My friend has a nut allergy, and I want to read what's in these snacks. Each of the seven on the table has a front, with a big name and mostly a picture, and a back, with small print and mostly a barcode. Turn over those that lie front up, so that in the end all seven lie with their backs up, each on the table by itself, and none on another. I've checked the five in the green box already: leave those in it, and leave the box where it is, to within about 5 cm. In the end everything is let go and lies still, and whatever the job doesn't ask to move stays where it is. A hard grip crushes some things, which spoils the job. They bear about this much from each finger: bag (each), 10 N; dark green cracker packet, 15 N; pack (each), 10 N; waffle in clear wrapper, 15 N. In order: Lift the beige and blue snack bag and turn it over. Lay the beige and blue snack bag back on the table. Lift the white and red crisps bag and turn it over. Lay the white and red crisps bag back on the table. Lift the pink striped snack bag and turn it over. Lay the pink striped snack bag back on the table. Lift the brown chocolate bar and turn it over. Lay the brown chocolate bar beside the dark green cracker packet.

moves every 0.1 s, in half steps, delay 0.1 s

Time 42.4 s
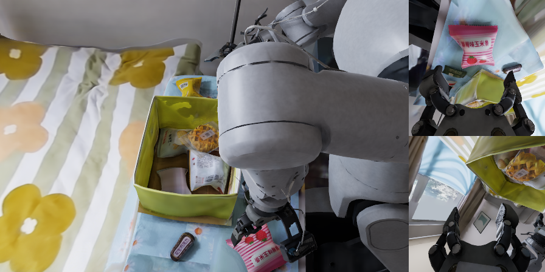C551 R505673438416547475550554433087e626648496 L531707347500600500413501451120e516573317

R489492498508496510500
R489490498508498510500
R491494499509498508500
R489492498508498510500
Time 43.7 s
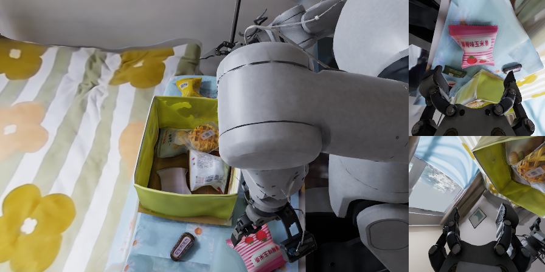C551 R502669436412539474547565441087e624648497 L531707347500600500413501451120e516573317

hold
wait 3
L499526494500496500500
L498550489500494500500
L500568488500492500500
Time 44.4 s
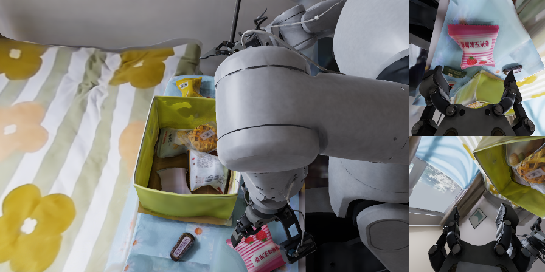C551 R502669437412539474547566441087e624648497 L530712346500600501414501449120e515577317

L502566494500492500500
L504546498498494499500
L503536499
L499536502
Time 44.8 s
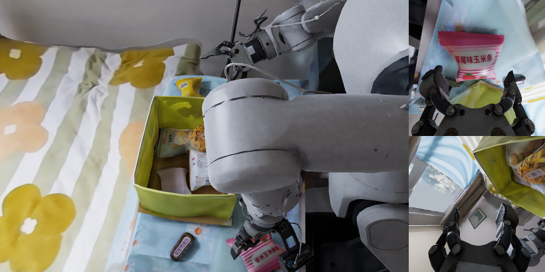C551 R502669437412539474547566441087e624648497 L531722345501600501416501446120e513587318

L500536500
L499528502
L500518500
L499514502500498500495
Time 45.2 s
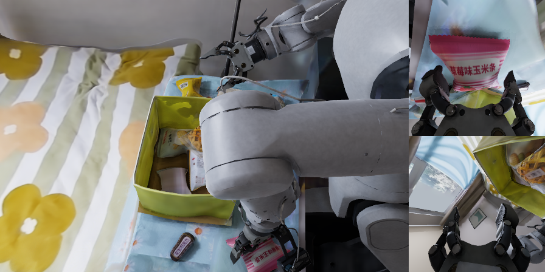C551 R502669437412539474547566441087e624648497 L531727345501600500416501445120e512591319

L499516502500498500495
L499516502500500500495
L500516500
L502518501
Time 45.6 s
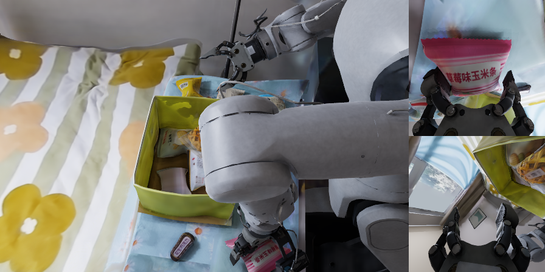C551 R502669437412539474547566441087e624648497 L530729345500600500417500445117e512594320

L502516501
L502510501
L501504498
L499504497
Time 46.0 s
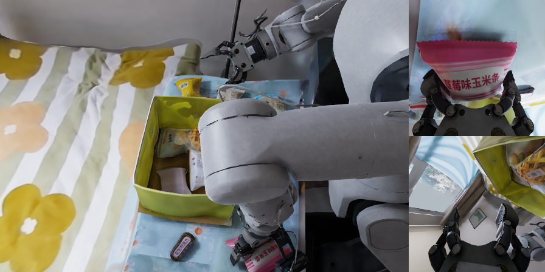C551 R502669437412539474547566441087e624649497 L531731346501600501416501445117e512595320

L499504497
L499504497
L499502497
L499502497
L499504497
R489488488510496514500 L499476497502498501495
R476476478519490526500 L499450497504496500508
R472474466519484529500 L497442501515484498500
R472474466519482529500 L494448501524474496500
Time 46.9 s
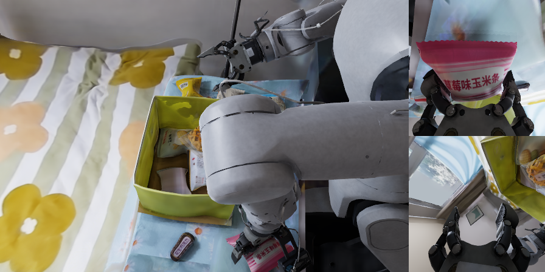C551 R499666434409531473541576449087e622650496 L531725346501600504418503443117e513591316

R476476463521482527500 L492456497527470496500
R479478463522482528500 L488458500527472496500
R481478459522482528500 L485460498527472496500
R482480458522484528500 L482460498527470496500
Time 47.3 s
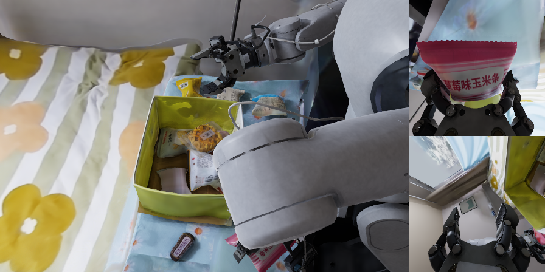C551 R494661426408516465529590467087e616651496 L530717346503597523431519430117e519583300

R486482455521482527500e474516488 L479460499528470494500
R487484454521482527500 L478462500528472494500
R488486455521484527500 L473464497527470496500
R493486451522482528500 L473464497527470496500
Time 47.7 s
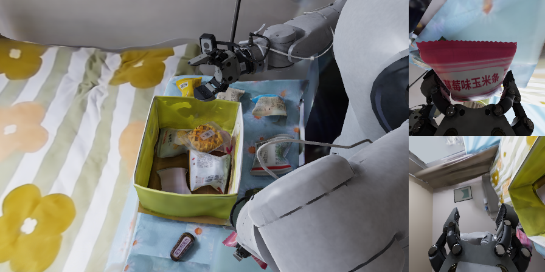C551 R491657416411503454510599487087e610654495 L527708347500589545449539423117e529580285

R496490450522482528500 L471464498527470496500
R498492451521482527500 L471466498527470496500
R501496451521482527500 L469466497525470497500
R503496450522482528500 L469466497527470496500e541504465
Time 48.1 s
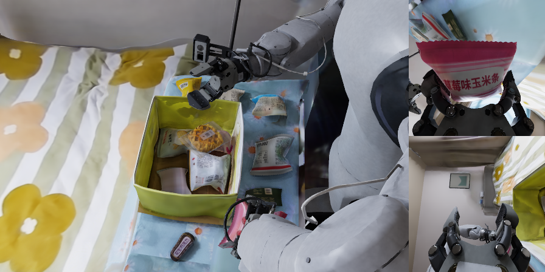C551 R491655408417494444492600501087e605656494 L523702347494580559465554423117e538580276

R506500449522482528500 L468466498527472496500e538506470
R508500450522482528500 L469470497525472494500
R510504452524484525500 L469470497525470494500
R511504453527484524500e477508488 L471470498527470496500
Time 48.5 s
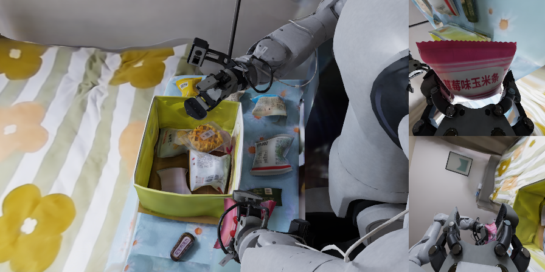C551 R493655397428489431469594517087e598657492 L517694348482566573484571431117e547582268

R516504453526484526500e480506487 L471468498527472496500
R517506454524484525500 L469470497528472494500
R520510454527484524500 L469470497528472494500
R519510455527484524500 L469472497525472494500
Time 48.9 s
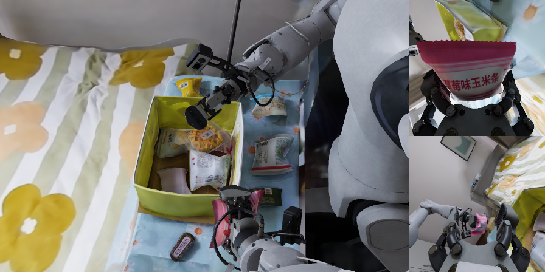C551 R496656389437491423452583529087e594658490 L512688348471554579498583444117e553585264

R521510456527484524500 L471472498525472494500
R522512457526484526500 L469470500528472494500
R527512458526484526500 L469470500528472494500
R526516460527486524500 L471472498528472494500
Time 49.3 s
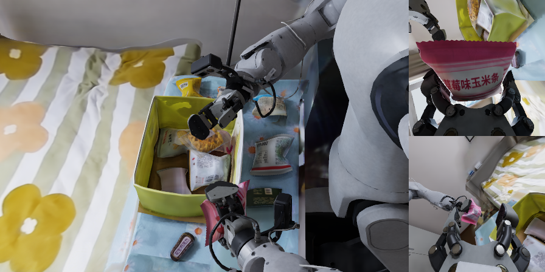C551 R500659380447496415435566537087e589657490 L506682349457540581512592462117e559589261

R527516461527486524500 L469472500528472494500
R529514462527484524500 L472476499526472493500
R518508476515490514500 L487488501515484495500
R515506481513492513500e493504493 L489490502514488497500
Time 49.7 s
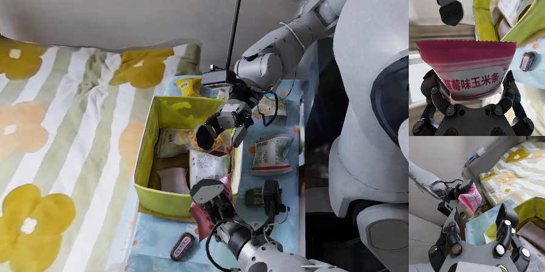C551 R505662373456504410422547541087e585656489 L499676349442527577521596482117e559592261

R518512479516490515500 L483484501517484496500
R519510477516490515500 L485488502515484495500e497510501
R511506486509494508500 L493492503509492496500e507512497
R503502488507494507500 L493492500508492498500
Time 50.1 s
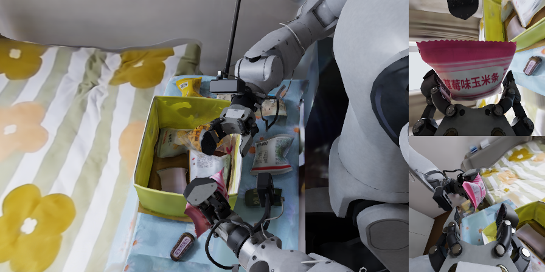C551 R508664369460509409415535540087e583657488 L496673349436521574524597494117e557593262

R497504486509494508500 L491492499508492498500
R495502485509494508500 L493494503508492498500
R495502485507496507500 L494494501508492498500
R495502485507496507500 L494494501507494497500e507510497
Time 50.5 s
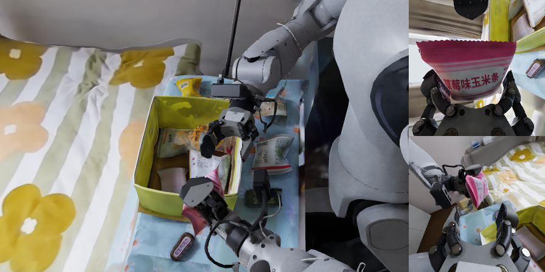C551 R508664367463512408412528539087e580656487 L494671349431517571525597501117e556594262

R497504486507496507500 L493494500507494497500e510512495
R496502488507496507500 L493494500508494498500
R499502494505496503500
hold
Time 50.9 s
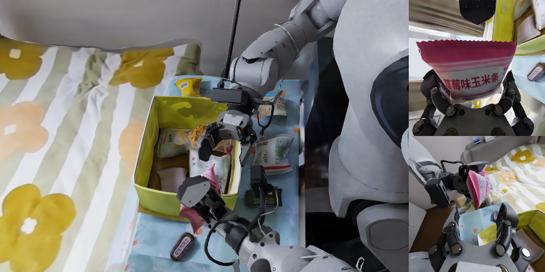C551 R507664364465515408410522538087e578656485 L493670349429514569526596508117e557596262

hold
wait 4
R487506473
R477512447
R482506453
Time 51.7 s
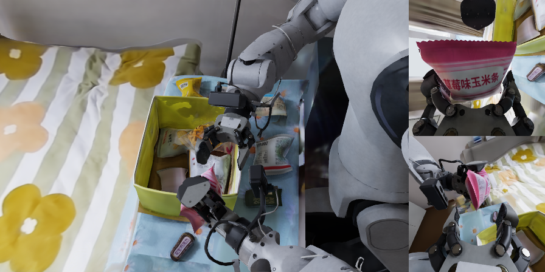C551 R505666360465516408410522538087e575657482 L493670349429514569527596508117e556596262

R486502458
R485504460 Le513508494
R486502458500502500500 Le516508494
R488502466
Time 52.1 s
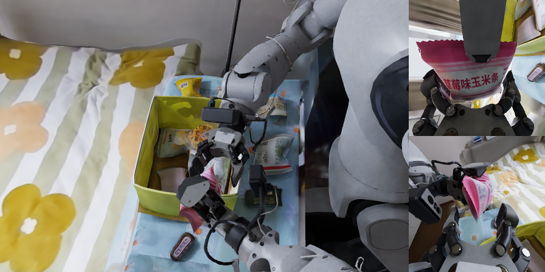C551 R502667353465516408410522538087e571659475 L493670349428514568526596508117e557596262

R495500478
R495500482500500500495
R494500484500500500495
R494500484500500500495
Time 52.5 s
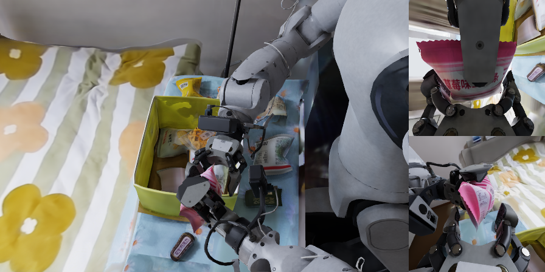C551 R501667349465516408410522538084e569659471 L493670349429514569526596508117e558597261

R495502485500500500495
R495502485499500502495e500506481
R495500485499500502495e500506481 Le512506496
R495500485498500499495 Le512506496
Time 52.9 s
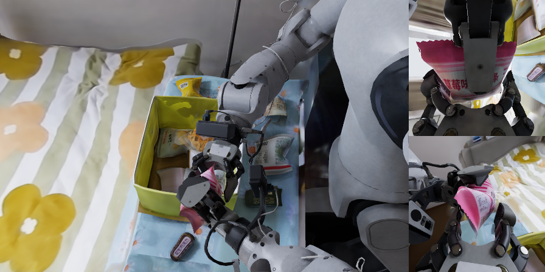C551 R500668346465516408410521538077e568660468 L493670350429514569526596507117e558597261

R496498491498500499495
R498498496500500500495
R498498499500500500495
R498498499500500500495
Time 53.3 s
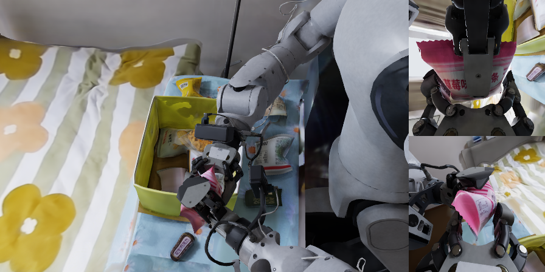C551 R500668345465516408410522538071e568660467 L493670349429514569527596508117e559597261

R498498499500502500495
R500498500500502500495
R500498500500500500495
hold
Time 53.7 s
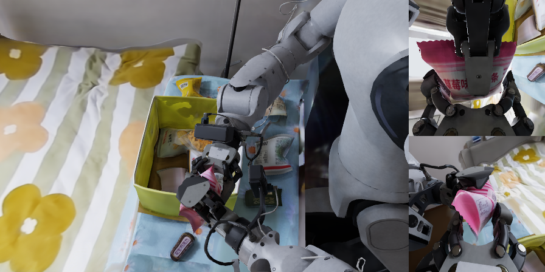C551 R499668345464516408410522539066e568660467 L493670349428514568526596508117e559598261

hold
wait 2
R500500500500500500495 L502500501500500500514
R500500500500500500508 L502500501500500500505
L523496479
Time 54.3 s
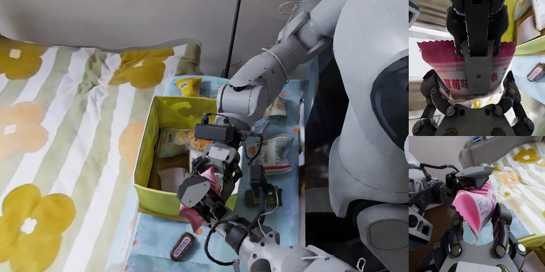C551 R499668345465516408410522538065e568660467 L493670349429514569526596508119e561598260

L543490459
L533492464
L526486462
L535482453
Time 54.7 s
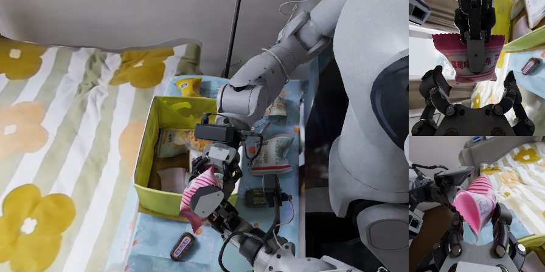C551 R499668345465516408410522538065e568660467 L500669343429515569527596507120e573597258

L539480439
R504490512504496509500 L526474436
R509480523508490517500 L514468433
R511478531510488521500 L506464428
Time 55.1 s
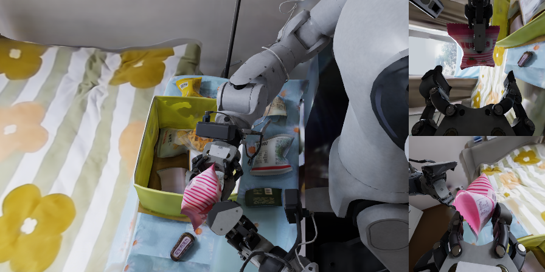C551 R500667346466516407409518537065e568660468 L507665333430514569527596508120e593595257

R506488520508494514500 L502478452e535478508
R510484518509494515500 L497478453e523478508
R519472519513488520500 L496470447
R518468521510488521500 L492472442
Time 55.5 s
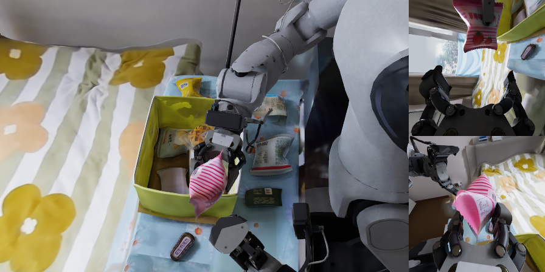C551 R502662350470518406405504531065e566657474 L508659322429514569527596508120e602591259

R527470517513488525500 L494484468
R542470515515484529500 L498496489
R555486499516482531500
R555510488517484532500
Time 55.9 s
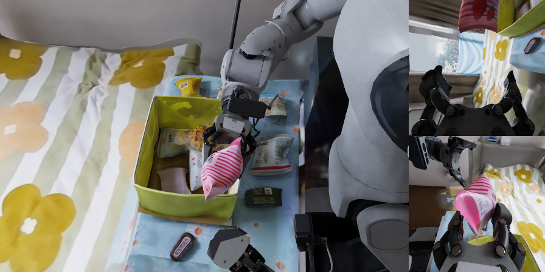C551 R509656352476522405404484521065e564653479 L507657317429514569526596508120e606590260

R554532478518482531500
R549538475517482530500
R540546474517482530500e496506483
R539550473517480530500e496508481
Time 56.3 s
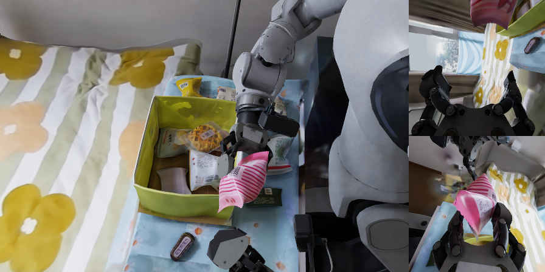C551 R518661348481529406409460506065e563652479 L507657317429514569526596508120e606590260

R533554474517482530500 L483522508491502487495
R531558474517482530500 L466544516486506474495
R527560477517482530500 L457548523483510470495
R523560479517482530500 L457552520483510470495
